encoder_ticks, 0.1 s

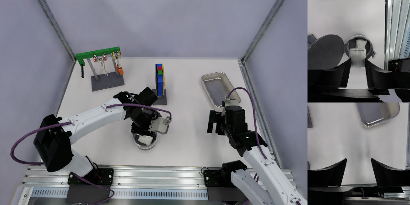R joints 12 43 29 -32 11 11, 223 -283 104, 71 -4 -71, -6 -100 0, 84. L joints -48 90 69 -57 17 57, 190 69 118, -8 -35 -93, -96 27 -2, 43. Camera -110 12 854, 52 2 -85, 2 -100 -1
2180,2537,2374,1689,2170,2177,84,1504,3072,2834,1402,2237,2694,43

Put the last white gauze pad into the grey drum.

2180,2537,2374,1689,2170,2177,84,1497,3074,2831,1401,2257,2701,36
